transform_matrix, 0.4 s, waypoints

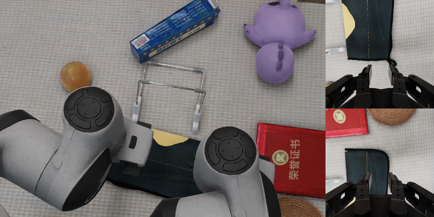R 335 -105 138, 0 -3 -100, -100 8 0, 32. L 366 111 137, 1 3 -100, -99 11 0, 32. Camera 183 -29 1103, 29 4 -96, 15 -99 0
right matrix: -0.085 -0.996 0.002 0.335 -0.996 0.084 -0.027 -0.105 0.027 -0.004 -1.000 0.138; gripper: 0.032
left matrix: -0.105 -0.994 0.008 0.366 -0.994 0.105 0.033 0.111 -0.034 -0.004 -0.999 0.137; gripper: 0.032

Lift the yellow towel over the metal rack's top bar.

right matrix: -0.127 -0.992 -0.002 0.315 -0.992 0.127 -0.003 -0.104 0.003 0.002 -1.000 0.064
left matrix: -0.121 -0.993 0.003 0.346 -0.993 0.121 0.006 0.102 -0.006 -0.002 -1.000 0.065
